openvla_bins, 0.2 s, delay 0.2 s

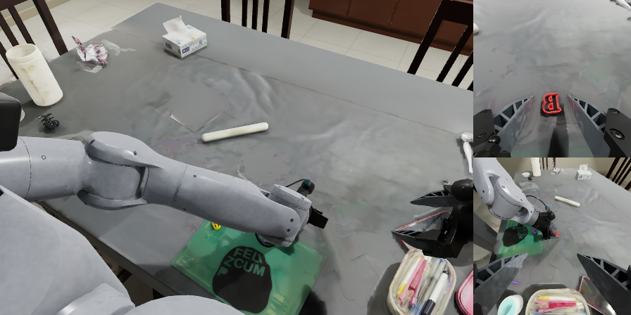R 307 107 549, -52 10 85, 68 -55 48, 82. L 172 135 803, 34 9 94, 85 40 -35, 55. Camera 714, 0 -65 -76

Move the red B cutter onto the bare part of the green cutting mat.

128 128 128 128 128 128 255 128 128 127 128 128 128 0
